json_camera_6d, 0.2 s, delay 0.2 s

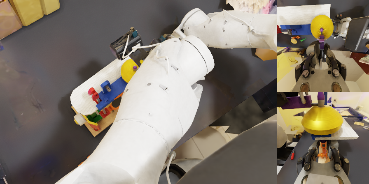R -8 -40 880, -78 62 -7, -62 -76 22, 22. L 23 -27 770, -20 6 98, 79 -58 20, 12. Camera 1001, 0 -27 -96
{"right": {"position": [-0.008, -0.040, 0.880], "rotation": [-0.083, -0.213, -0.974, -0.617, -0.756, 0.218], "gripper": 0.022}, "left": {"position": [0.023, -0.027, 0.770], "rotation": [-0.581, -0.811, -0.071, 0.788, -0.582, 0.199], "gripper": 0.012}}

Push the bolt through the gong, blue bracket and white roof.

{"right": {"position": [-0.008, -0.040, 0.880], "rotation": [-0.083, -0.212, -0.974, -0.617, -0.756, 0.217], "gripper": 0.000}, "left": {"position": [0.016, -0.036, 0.773], "rotation": [-0.582, -0.810, -0.072, 0.788, -0.583, 0.199], "gripper": 0.007}}
